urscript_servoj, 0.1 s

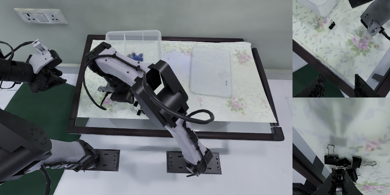R joints 49 131 108 -90 3 -24, 234 57 60, -22 -32 -92, 94 -31 -12, 9. L joints 39 89 81 -84 35 93, 260 291 203, 33 -46 -82, -81 -59 0, 36. Camera 6 -13 662, 38 1 -93, 3 -100 0
servoj([0.8501, 2.2872, 1.8848, -1.5625, 0.0480, -0.4249]) # right
rq_move(230) # right
servoj([0.6871, 1.5500, 1.4220, -1.4693, 0.6054, 1.6240]) # left
rq_move(158) # left

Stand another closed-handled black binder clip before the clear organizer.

servoj([0.8510, 2.2801, 1.8792, -1.5536, 0.0521, -0.4246]) # right
rq_move(243) # right
rq_move(156) # left
